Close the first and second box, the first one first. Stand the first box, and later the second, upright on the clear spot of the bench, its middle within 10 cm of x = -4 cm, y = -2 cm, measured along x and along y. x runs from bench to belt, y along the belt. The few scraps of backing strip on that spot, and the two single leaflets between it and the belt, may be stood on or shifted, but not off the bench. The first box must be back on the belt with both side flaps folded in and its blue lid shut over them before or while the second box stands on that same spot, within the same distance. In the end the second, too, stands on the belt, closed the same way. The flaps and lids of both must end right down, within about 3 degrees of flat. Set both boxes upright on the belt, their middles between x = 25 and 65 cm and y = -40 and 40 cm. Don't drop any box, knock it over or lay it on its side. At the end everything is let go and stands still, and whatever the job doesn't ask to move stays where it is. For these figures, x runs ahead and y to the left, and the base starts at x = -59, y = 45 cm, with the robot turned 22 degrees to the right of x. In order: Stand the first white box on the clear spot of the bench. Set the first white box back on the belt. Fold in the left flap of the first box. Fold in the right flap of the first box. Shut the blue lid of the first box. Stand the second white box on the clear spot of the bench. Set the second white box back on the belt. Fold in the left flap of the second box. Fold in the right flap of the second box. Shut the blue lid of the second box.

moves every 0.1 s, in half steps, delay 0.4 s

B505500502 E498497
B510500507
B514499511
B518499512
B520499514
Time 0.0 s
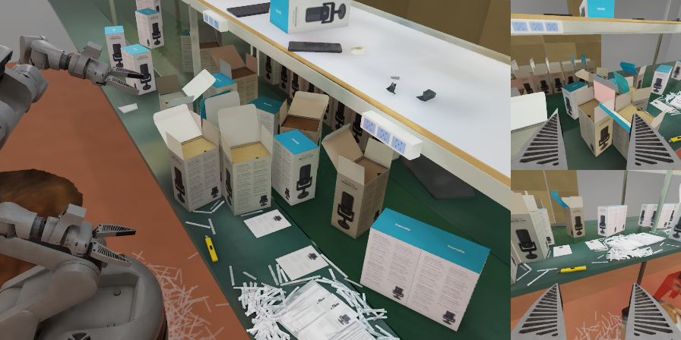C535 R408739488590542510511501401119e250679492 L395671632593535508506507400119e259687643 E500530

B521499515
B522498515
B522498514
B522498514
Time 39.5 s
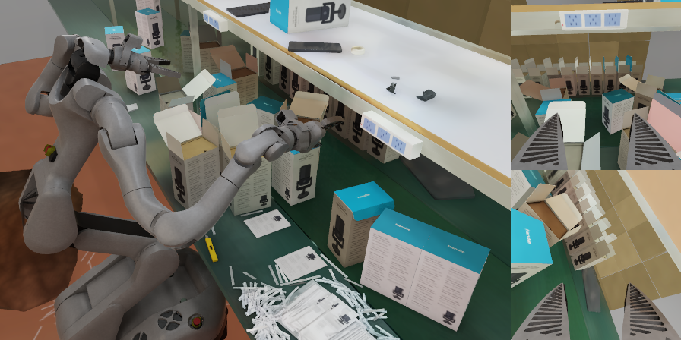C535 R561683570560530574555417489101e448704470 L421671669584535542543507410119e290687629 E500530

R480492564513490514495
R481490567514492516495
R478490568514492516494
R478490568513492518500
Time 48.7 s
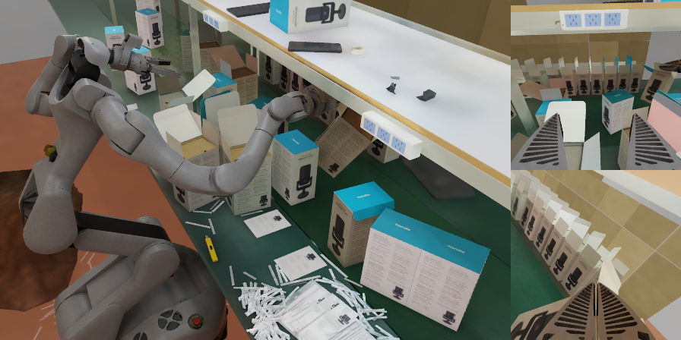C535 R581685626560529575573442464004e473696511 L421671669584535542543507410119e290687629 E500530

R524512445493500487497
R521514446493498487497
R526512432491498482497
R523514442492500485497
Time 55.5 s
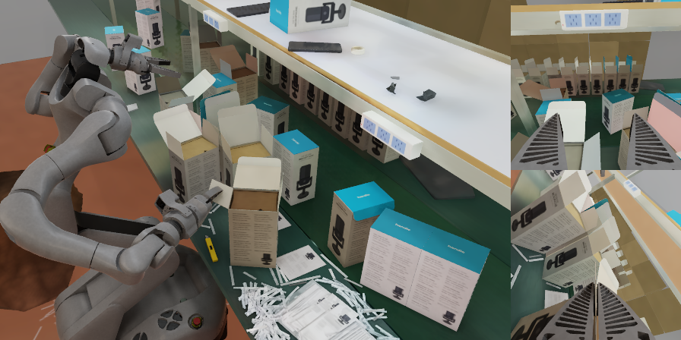C535 R473708523542516589544411495004e362678449 L421671669584535542543507410119e290687629 E500530

R503506495
R503504495
R504502497
R504500497
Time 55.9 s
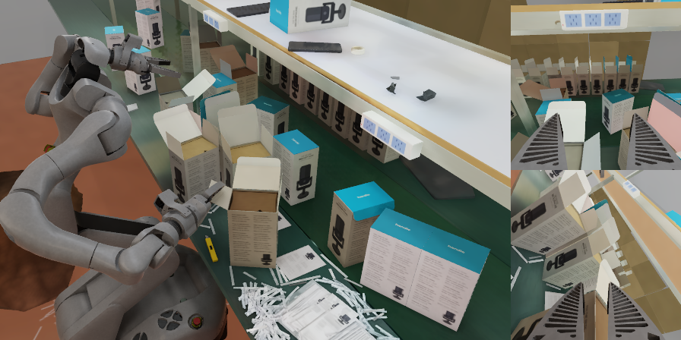C535 R472708523542516589545411494042e362678450 L421671669584535542543507410119e290687629 E500530

hold
hold
hold
hold
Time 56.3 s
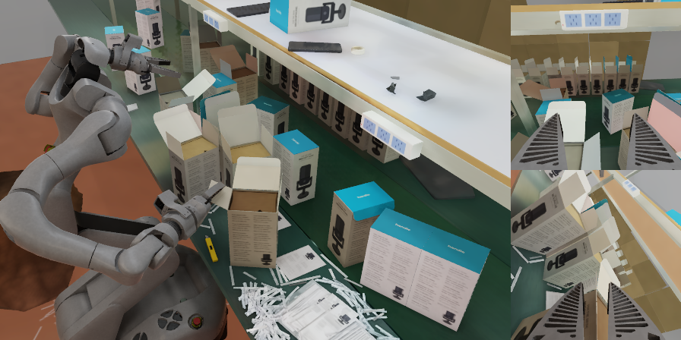C535 R473709523543516589545411494042e358676452 L421671669584535542543507410119e290687629 E500530

hold
R501500498491514500495
R503500499484528501495
R499502497481534501492
R501502494481536501495
R502500492480536503492
R501502494482534504495
R500502496489520503472
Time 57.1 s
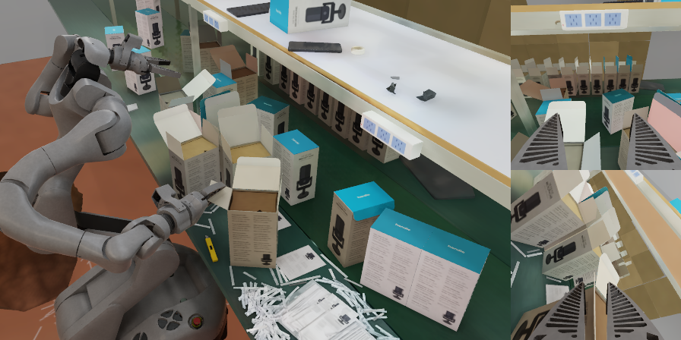C535 R473708523556523580545411494034e349672460 L421671669584535542543507410119e290687629 E500530

R500498496495508502474e489462508
R498500499497500501494e499462481
hold
R520490501498498486500
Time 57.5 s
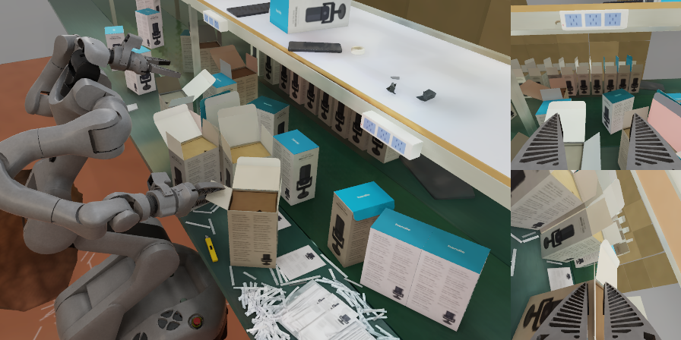C535 R474708522570532564545411494006e335665477 L421671669584535542543507410119e290687629 E500530

R542480497496500473500
R554478496497500467498e521562491
R556480496499500468498e528564485
R556484497498500470498
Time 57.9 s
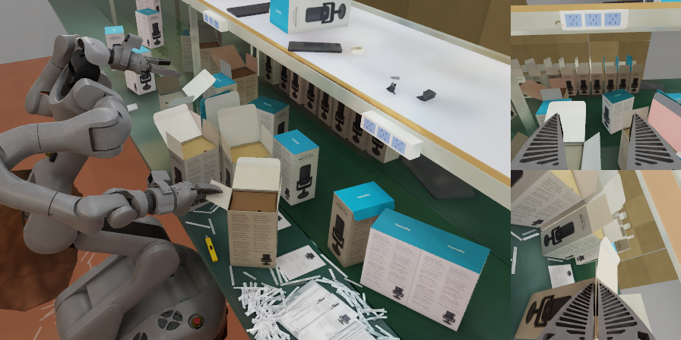C535 R475708521571531563543410495003e335664476 L421671669584535542543507410119e290687629 E500530

R553488498497500471498
R535492498499500481498
R524488501499500488498e517522489
R521482502499498488498e515512483
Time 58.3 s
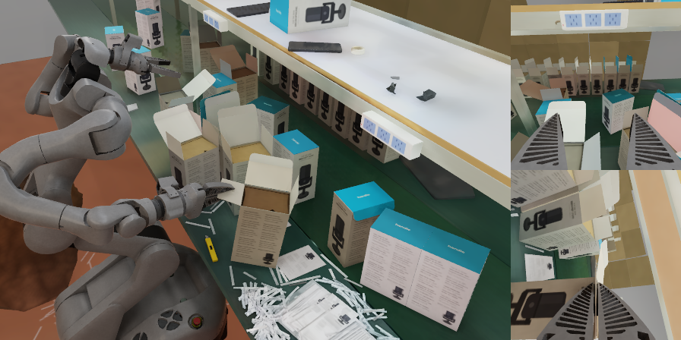C535 R485704520577516562522402497003e339675476 L421671669584535542543507410119e290687629 E500530

R515464501499498493498
R505448503
R499462506
R497486505
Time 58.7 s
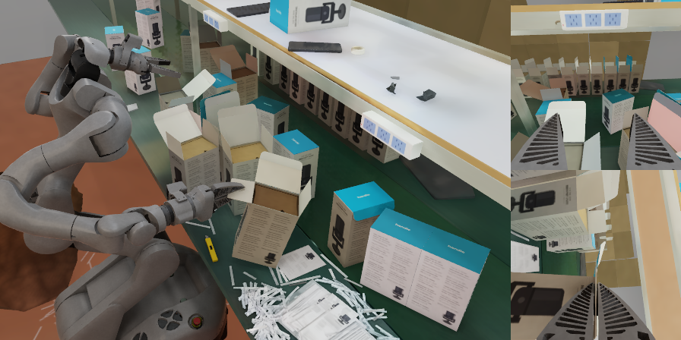C535 R491702519578508562512401499003e343683475 L421671669584535542543507410119e290687629 E500530

R501492503
R501490503
R501490503
R500490504
